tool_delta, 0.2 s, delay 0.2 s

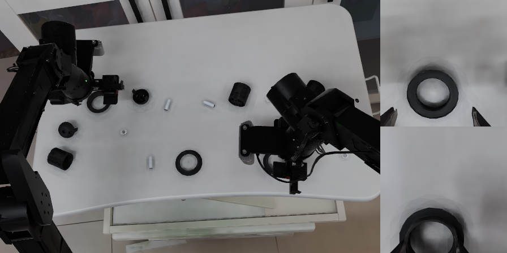R 66 826 290, -25 97 3, 10 -1 99, 42. L -318 805 444, 1 97 25, 100 1 -6, 69. Camera 849, -12 90 41, 99 13 0

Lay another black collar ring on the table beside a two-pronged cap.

R498499506501500500458 L500500500500500500501
